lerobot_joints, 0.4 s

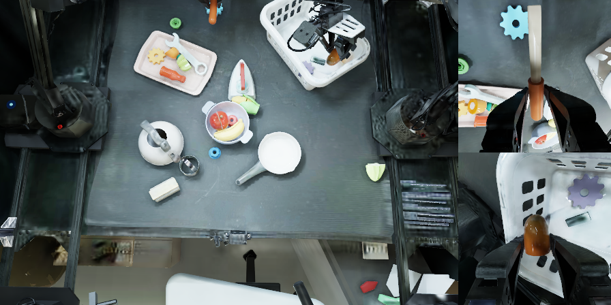R joints -42 8 19 6 88 -79, 164 -253 110, -35 -27 -90, 72 54 -44, 31. L joints 44 28 -14 -12 72 -42, 304 80 112, -9 -21 -97, -3 -98 21, 19. Camera -287 26 870, 22 0 -97, 2 -100 0
{"right_j1.pos": -41.8, "right_j2.pos": 7.9, "right_j3.pos": 19.2, "right_j4.pos": 5.7, "right_j5.pos": 87.9, "right_j6.pos": -79.3, "right_grip.pos": 49, "left_j1.pos": 43.8, "left_j2.pos": 27.8, "left_j3.pos": -14.5, "left_j4.pos": -12.0, "left_j5.pos": 71.8, "left_j6.pos": -42.2, "left_grip.pos": 30}

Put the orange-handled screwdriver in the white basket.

{"right_j1.pos": -21.3, "right_j2.pos": -4.1, "right_j3.pos": 20.2, "right_j4.pos": 9.2, "right_j5.pos": 83.1, "right_j6.pos": -60.0, "right_grip.pos": 28, "left_j1.pos": 36.7, "left_j2.pos": 30.3, "left_j3.pos": -28.6, "left_j4.pos": -22.9, "left_j5.pos": 70.4, "left_j6.pos": -17.7, "left_grip.pos": 9}
